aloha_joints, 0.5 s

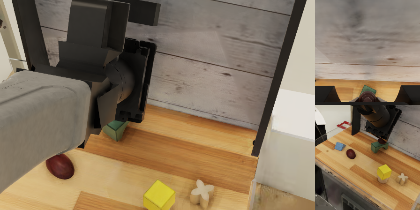R joints 3 101 59 -1 1 1, 444 21 60, 75 3 -67, 3 -100 0, 30. Camera 54 -142 607, 58 17 -80, 28 -96 0
[0.052, 1.757, 1.037, -0.012, 0.012, 0.013, 0.40]

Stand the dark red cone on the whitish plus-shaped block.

[0.012, 1.567, 0.908, -0.017, 0.221, 0.199, 0.32]
